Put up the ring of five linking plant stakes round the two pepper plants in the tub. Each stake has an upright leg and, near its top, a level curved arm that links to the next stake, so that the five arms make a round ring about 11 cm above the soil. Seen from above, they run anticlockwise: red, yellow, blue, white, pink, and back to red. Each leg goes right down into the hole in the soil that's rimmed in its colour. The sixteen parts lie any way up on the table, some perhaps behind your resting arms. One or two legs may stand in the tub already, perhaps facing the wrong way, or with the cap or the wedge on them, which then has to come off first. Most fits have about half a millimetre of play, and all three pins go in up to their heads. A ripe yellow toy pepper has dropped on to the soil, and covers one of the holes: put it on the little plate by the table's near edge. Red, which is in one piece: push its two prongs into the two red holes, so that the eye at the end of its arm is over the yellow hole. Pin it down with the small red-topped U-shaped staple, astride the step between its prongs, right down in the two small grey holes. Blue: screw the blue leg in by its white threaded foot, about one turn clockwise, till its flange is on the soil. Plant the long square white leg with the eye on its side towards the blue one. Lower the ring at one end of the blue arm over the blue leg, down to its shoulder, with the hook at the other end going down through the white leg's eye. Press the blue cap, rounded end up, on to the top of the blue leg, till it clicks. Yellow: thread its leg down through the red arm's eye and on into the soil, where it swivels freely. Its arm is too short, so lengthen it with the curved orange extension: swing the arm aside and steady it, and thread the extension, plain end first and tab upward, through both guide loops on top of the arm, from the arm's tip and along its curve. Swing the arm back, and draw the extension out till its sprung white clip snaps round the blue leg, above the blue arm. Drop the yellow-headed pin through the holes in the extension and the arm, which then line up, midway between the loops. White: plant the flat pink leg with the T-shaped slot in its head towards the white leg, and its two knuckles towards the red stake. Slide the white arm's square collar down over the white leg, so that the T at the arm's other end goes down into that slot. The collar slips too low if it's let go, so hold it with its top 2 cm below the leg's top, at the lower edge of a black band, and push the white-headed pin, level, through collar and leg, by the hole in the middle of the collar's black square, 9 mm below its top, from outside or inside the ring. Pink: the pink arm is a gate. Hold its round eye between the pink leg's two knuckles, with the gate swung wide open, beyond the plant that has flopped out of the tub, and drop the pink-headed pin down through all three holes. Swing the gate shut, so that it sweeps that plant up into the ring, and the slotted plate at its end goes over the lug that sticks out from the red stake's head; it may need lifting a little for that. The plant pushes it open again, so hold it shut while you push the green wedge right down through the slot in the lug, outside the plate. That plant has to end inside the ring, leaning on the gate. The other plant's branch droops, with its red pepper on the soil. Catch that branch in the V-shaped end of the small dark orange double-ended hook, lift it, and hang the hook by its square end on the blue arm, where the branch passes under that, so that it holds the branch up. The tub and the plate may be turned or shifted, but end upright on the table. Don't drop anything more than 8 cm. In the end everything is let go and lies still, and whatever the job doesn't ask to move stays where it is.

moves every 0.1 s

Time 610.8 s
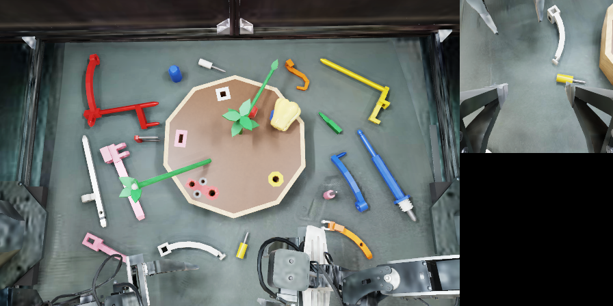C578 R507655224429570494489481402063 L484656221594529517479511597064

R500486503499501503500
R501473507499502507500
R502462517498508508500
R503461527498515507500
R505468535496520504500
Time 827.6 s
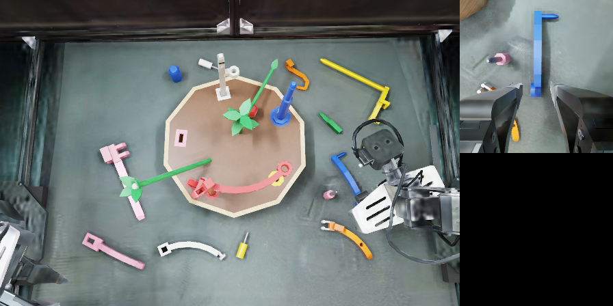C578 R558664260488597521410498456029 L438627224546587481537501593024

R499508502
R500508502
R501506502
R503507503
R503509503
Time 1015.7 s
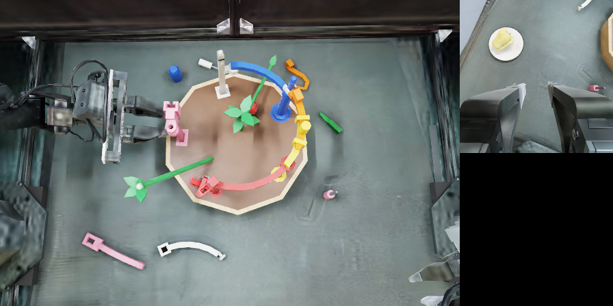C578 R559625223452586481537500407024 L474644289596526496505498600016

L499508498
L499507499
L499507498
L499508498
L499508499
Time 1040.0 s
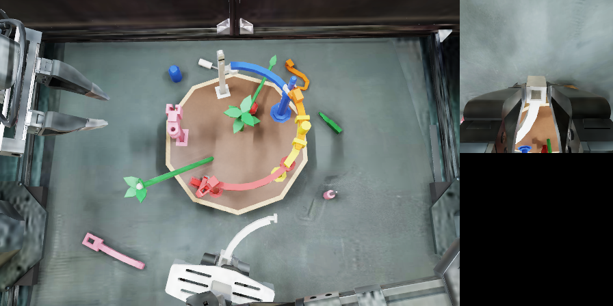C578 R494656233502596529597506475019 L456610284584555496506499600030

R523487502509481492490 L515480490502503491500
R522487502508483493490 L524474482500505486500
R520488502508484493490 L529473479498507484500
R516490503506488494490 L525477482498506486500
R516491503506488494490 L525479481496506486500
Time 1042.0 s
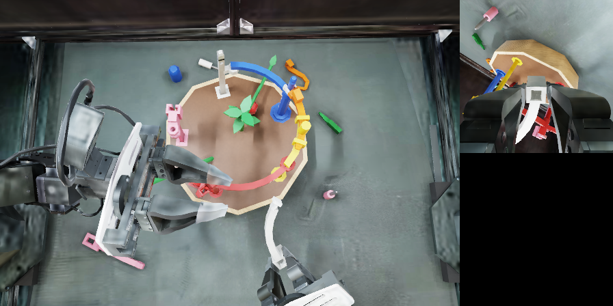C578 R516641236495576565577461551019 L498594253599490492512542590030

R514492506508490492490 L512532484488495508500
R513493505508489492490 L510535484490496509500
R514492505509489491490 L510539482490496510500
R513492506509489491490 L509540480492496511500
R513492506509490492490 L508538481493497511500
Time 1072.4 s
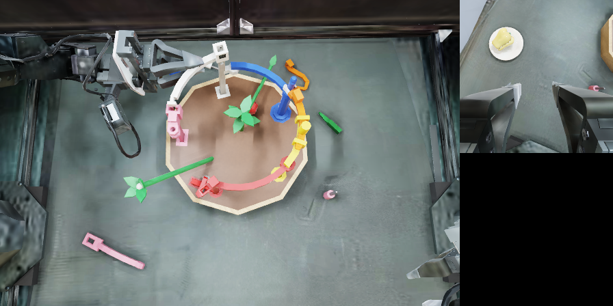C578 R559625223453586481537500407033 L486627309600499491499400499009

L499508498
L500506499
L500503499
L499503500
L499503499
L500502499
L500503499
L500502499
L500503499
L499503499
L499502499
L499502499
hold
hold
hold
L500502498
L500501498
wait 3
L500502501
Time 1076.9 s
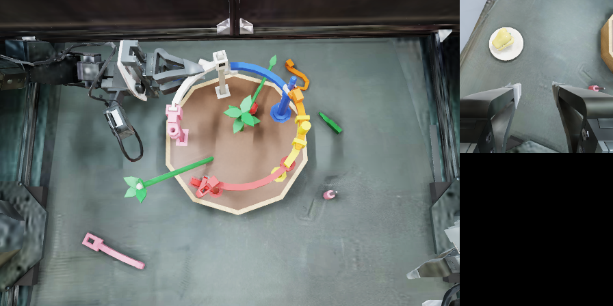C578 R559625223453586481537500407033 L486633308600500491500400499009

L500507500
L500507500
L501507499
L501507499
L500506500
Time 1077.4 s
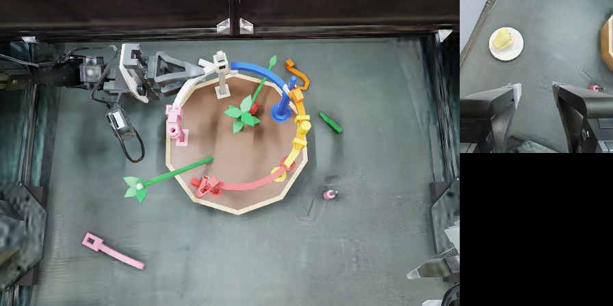C578 R559625223453586481537500407033 L486636308600500491500400499009

L500506500
L500507500
L500506500
L501507499
L500506500
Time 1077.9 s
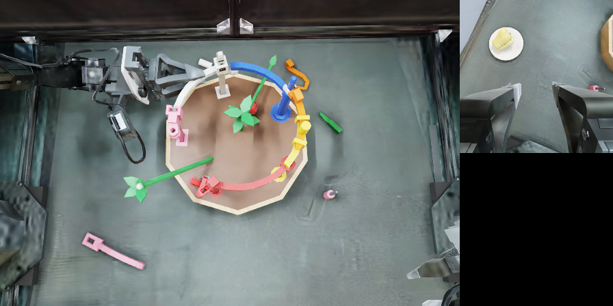C578 R559625223453586481537500407033 L486638308600500491499400499009

L500506500
L500505500
L501504499
L500503500
L500502500
L500503500
L500503500
L500503500
L501503499
L500503500
L500502500
L500503500
L501503500
L501502499
L501502499
hold
L500503500
L500502500
L500503500
L500503500
L500503500
L500503500
L501503500
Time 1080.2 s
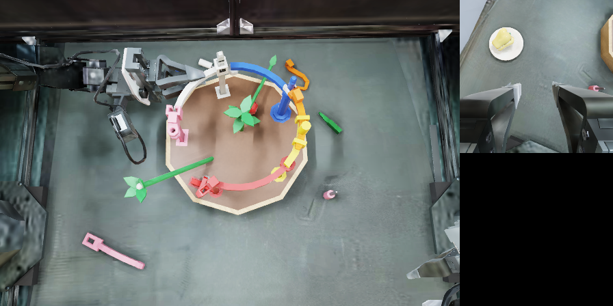C578 R559625223453586481537500407033 L486638308600499491499400499009

L500500500
L500500500
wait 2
L500501500500500500516
L500500500500500500516
L500500499500500500512
L500498500
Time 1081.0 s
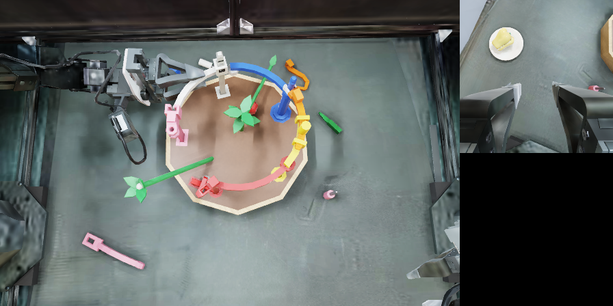C578 R559625223453586481537500407033 L486639308600500491500400499023

L500498500
L500498500
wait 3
L500498500
hold
L500498498
hold
hold
L501497500
L501498500
hold
L500498500
L500498501
hold
L491499501
L483498502
L476498505
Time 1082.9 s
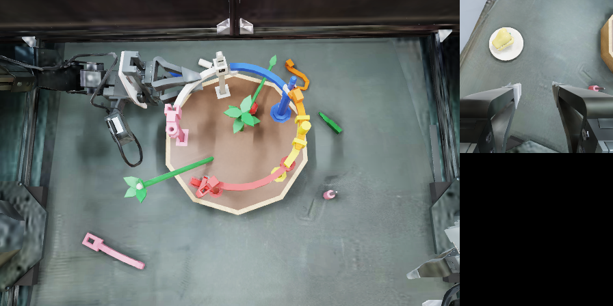C578 R559625223453586481537500407033 L484640307599499490499400500023

L472497508
L473487503501497500500
L476478497501495500500
L484478498496492504500
L490483502489488507500
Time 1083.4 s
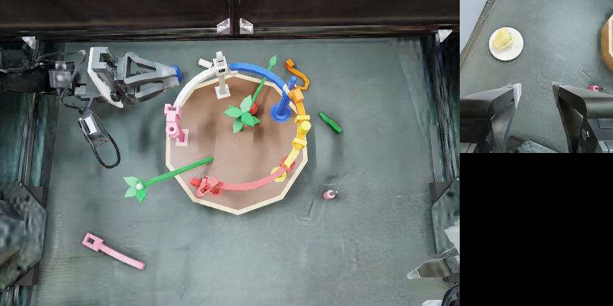C578 R558625223453586481537500407033 L474633307600502497502400503023

L495487506485486508500
L498489506484486508500
L500490506484486507500
L500490506483485506500
L500490507483485504500
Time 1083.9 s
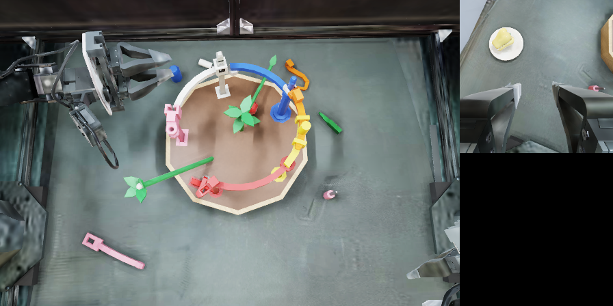C578 R558625223453586481537500407033 L474628310598513516508405529023

L501491508483485503500
L501491509482485502500
L501492509482485501500
L502491510482486500500
L503491511482486499500
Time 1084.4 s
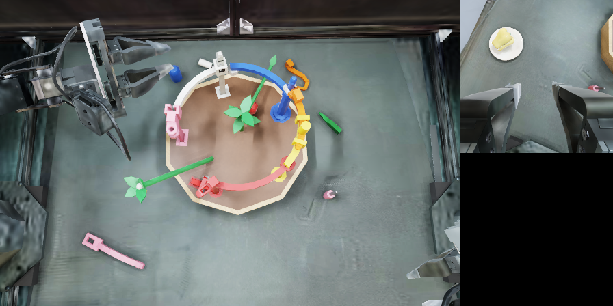C578 R558625223452586481537500407033 L474626312592522532500417556023

L504490511483486498500
L504489510483486498500
L504490510483486497500
L504490511484486497500
L504491511484486496500
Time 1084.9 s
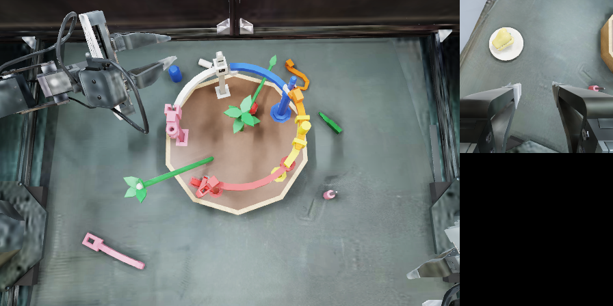C578 R558625223452586481537500407033 L474624315585530543484437576023

L504492510483486496500
L505493510483486496505
L505493509484486496505
L504494509484486496500
L504494509484486496500
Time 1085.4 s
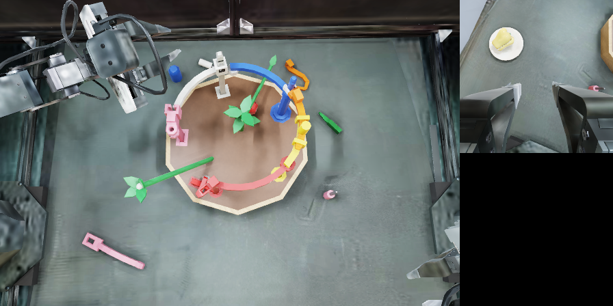C578 R558625223452586481537500407033 L475624318576539552463461584028

L504496509484485496500
L505496508484485496500
L505500508484485496500
L505501508484485496500
L505499507492490498500
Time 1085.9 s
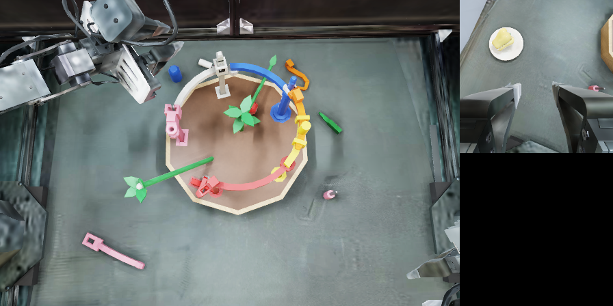C578 R558625223452586481537500407033 L476624320567548556442488581028

L505498505499496500500
L504497504503500502500
L503497505503501502500
L503497505
L503497504
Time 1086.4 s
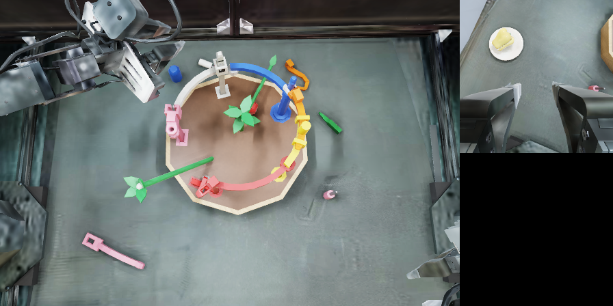C578 R558625223452586481537500407033 L476624320566549557441488580028

L503496504
L503496504
L503496504
L503496505
L503496505
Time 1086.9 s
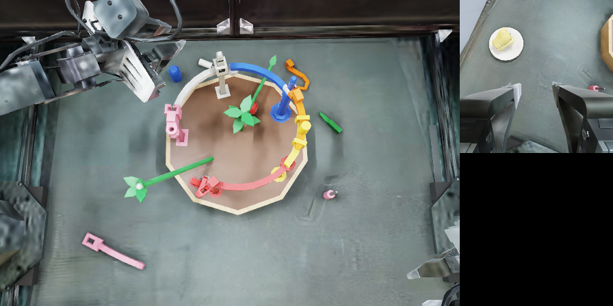C578 R558625223452586481537500407033 L476624321566549557441488580028

L502498504
L502498503
L502498503
L501500502
L501499502
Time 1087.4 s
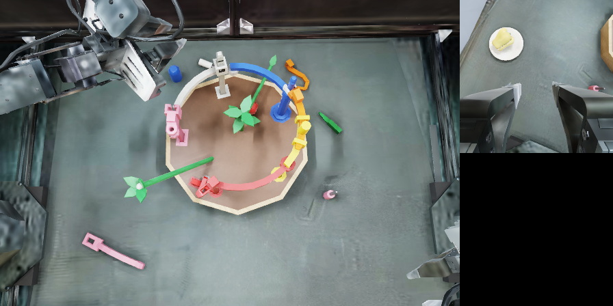C578 R558625223452586481537500407033 L476624321566549557441487580028

L501499502
L501499502
L501499502
L501499502
L501499502
L501499502
L501499502
hold
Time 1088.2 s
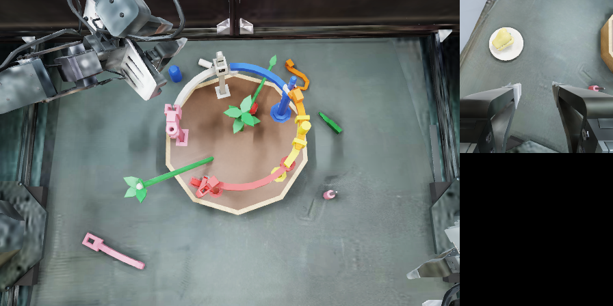C578 R558625223452586481537500407033 L477623321566549557441487580028

hold
hold
L501502502495494498500
L501504504489489497500
L501505504486486497500
L502506503484485496500
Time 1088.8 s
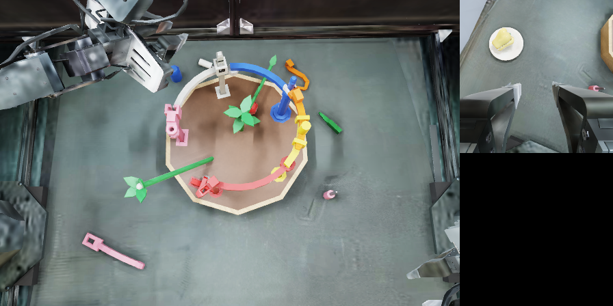C578 R559625223453586481537500407033 L477625323560554559431499572028

L502507503483484496500
L503507503483484496500
L502508503484483497500
L502508503485483497500
L502508502485483497500
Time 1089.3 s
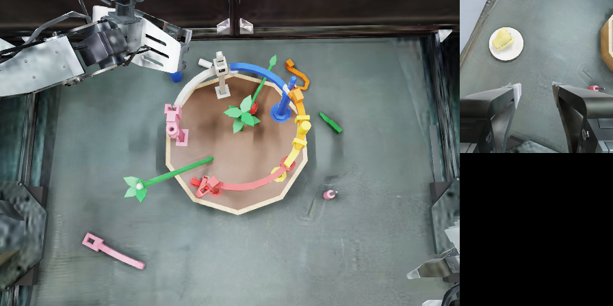C578 R559625223453586481537500407033 L477628325548565558415518549028

L502508503485483497500
L502508503486483497500
L502510503486483497500
L502510503486483498500
L502510503486482498500
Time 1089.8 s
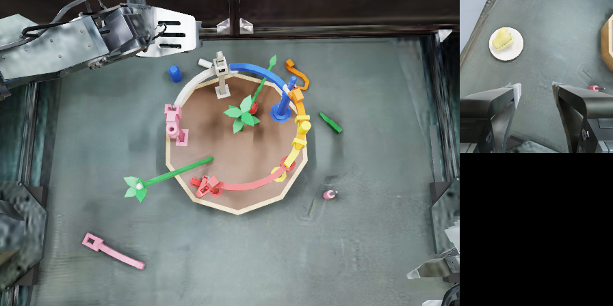C578 R559625223453586481537500407033 L478633327536576554407530519028

L501511504487481498500
L500510504487481499500
L500511504487481499500
L500512504488481499500
L500512505488481499500
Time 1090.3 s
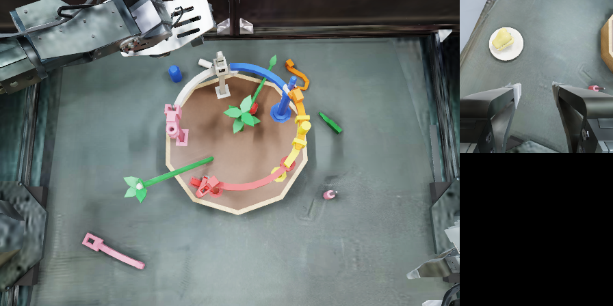C578 R558625223453586481537500407033 L480639328523586546407533486028

L499511507488481500500
L497511507488480500500
L497512507489479500500
L497511507489479501500
L498510507489479500500
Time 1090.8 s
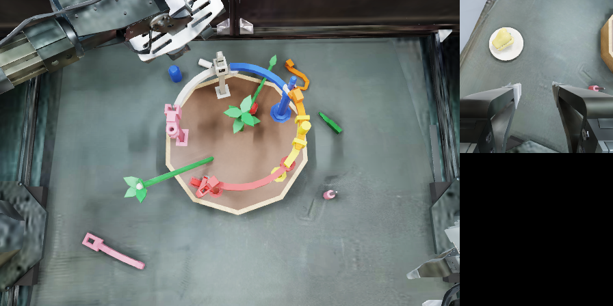C578 R558625223453586481537500407033 L481645330511593534416527453028

L497511506489479501500
L497511506490479501500
L497511506490479501500
L497511506490479501500
L497510506490479502500
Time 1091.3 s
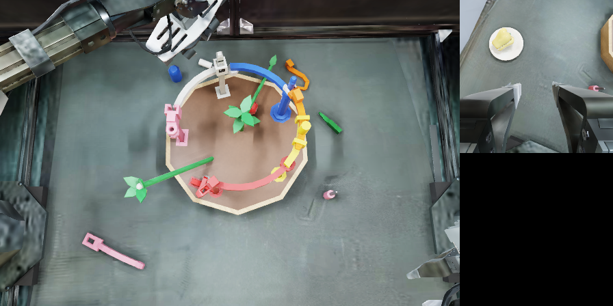C578 R558625223452586481537500407033 L481652331501598520435516426028

L497511506490478503500
L497511505491479503500
L497512505491479503500
L497511505493485502500
L496510505496492502500
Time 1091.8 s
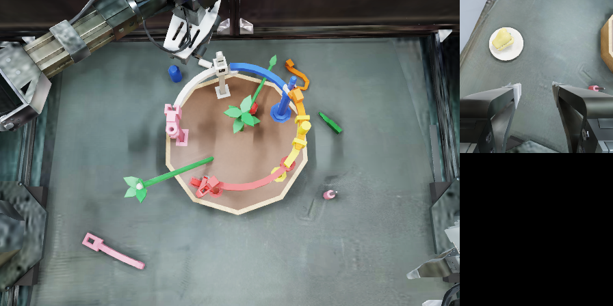C578 R558625223452586481537500407033 L482659333493600506456502410028

L497507504498496501500
L498504503499497501500
L497503503499497501500
L497502504
L496502503499498501500
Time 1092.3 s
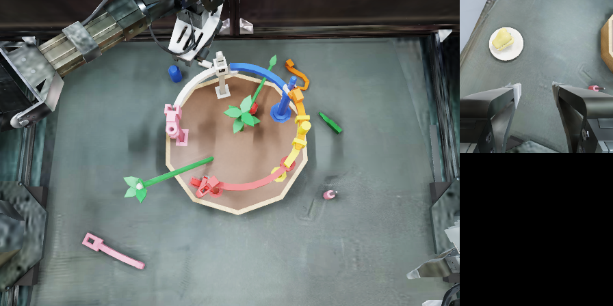C578 R558625223452586481537500407033 L482664334491600504458500409028

L497502504
L497500503500497501500
L496496503
L496494502
L497493502
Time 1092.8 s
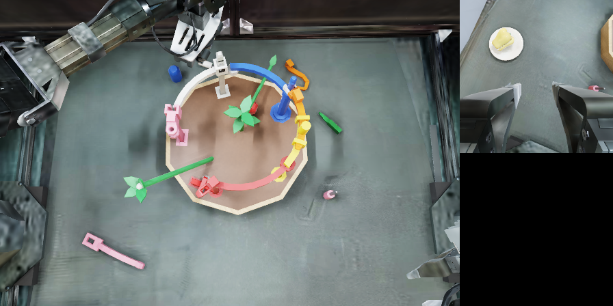C578 R558625223452586481537500407033 L482666334490600502459498409028

L496493502
L496495502
L496494502
L496494502
L497494502
L496494502
L496494502
L497494502
L497494502
L497494502
L497494502
L497494502
L497494502
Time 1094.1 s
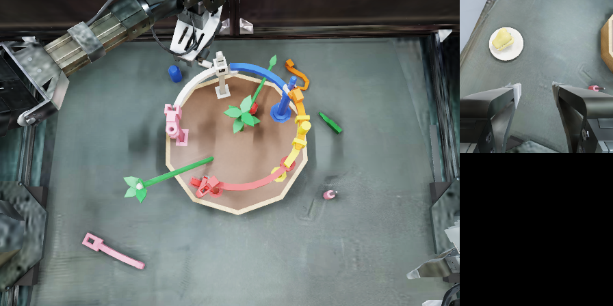C578 R558625223452586481537500407033 L482666334490599503460498408028

L498495500
L500495500
L500495500
L500495499
L500494500
L500495500
L500495500
L500495500
L500495500
L500497500
L501500500
L501504499
L500503499
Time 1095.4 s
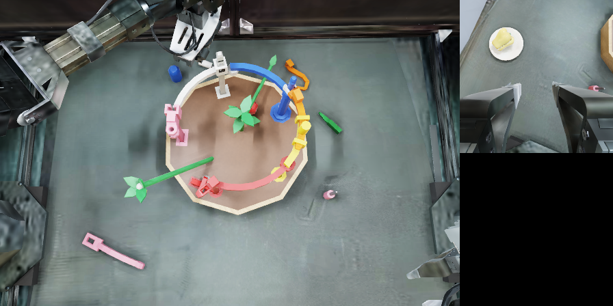C578 R558625223452586481537500407033 L482666335490599503461499408028

L500505498
L500507498
L500509498
L500508498
L500509497
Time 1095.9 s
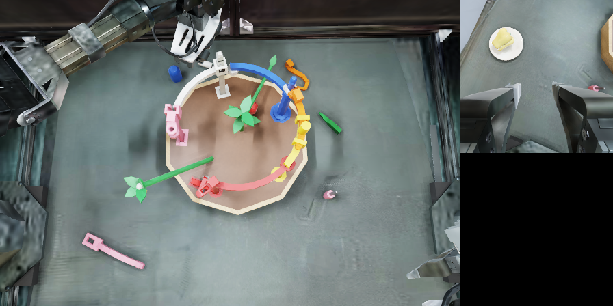C578 R558625223452586481537500407033 L482668335491600504461500408028

L500511497
L500513497
L500514497
L500514496
L500512496
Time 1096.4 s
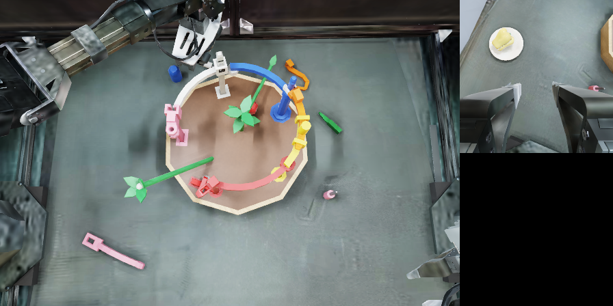C578 R558625223452586481537500407033 L482671335491600504461500408028

L500511496
L501511496
L500509495
L500508495
L500506495
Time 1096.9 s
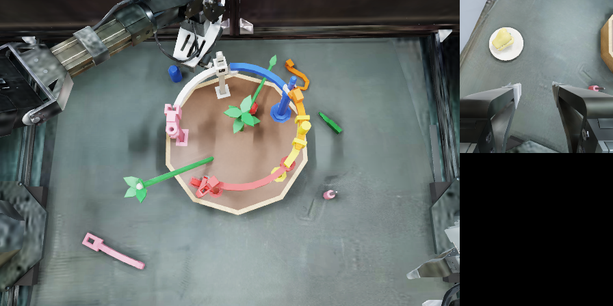C578 R558625223452586481537500407033 L482672335491600504461500408028

L501506496
L500505496
L500506495
L501504496
L501505496
L501505496
L501505496
L501504497
L500505497
L501504496
L500504496
L501505496
L501504496
L500505497
L501505496
L501504496
L501504496
L501504496
L501505496
L501505496
L501503497
L500503498
L500503497
L501504497
L501507497
L501508497
L501508497
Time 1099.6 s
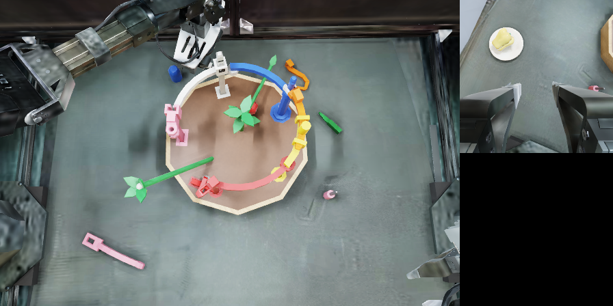C578 R558625223452586481537500407033 L482674335491600503461499408028

L501508496
L500508496
L501507497
L501508496
L501506497
